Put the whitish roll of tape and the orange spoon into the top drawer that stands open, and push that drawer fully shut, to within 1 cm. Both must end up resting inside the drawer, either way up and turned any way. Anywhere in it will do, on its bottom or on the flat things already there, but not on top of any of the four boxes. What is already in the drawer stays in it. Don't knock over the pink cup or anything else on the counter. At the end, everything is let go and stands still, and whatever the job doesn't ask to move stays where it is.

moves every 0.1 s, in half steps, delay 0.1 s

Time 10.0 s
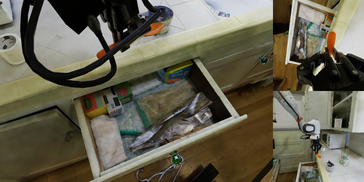C563 R492568310498600502438497578019e546431232

R563510467507502507490
R562520471505502507490
R560528475507502507490
R566540476507502507490
R552530481505500505490
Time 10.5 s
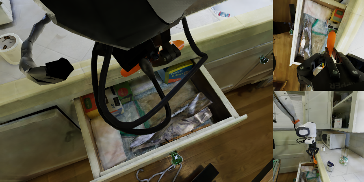C563 R504575304496600504440495580019e548430229

R549540487505500505490
R544550494505500505490
R547566497505502507490
R539556499503500505490
R536564505
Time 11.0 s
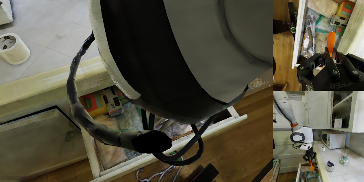C563 R513585300494600505442492581019e547431234

R531570508504500503490
R533580510
R525564509
R520572512
R513576517
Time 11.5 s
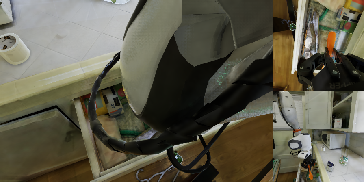C563 R520598299494600506443492582019e544437247

R512586523
R506570522
R503576525
R499580528
R498590530
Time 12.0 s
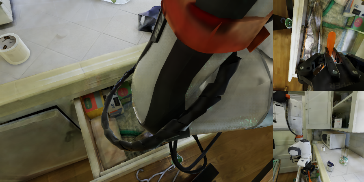C563 R523611300494600506443492582018e542446263

R497572528
R495574528
R492570529
R490564531
R490558529
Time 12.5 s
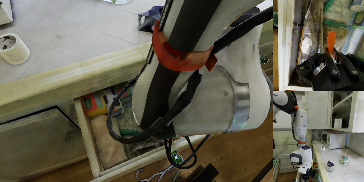C563 R523625302494600506443492582018e540459275

R493542527
R495534526
R495526526504496503490
R498522524504496503490
R498520524504496503490
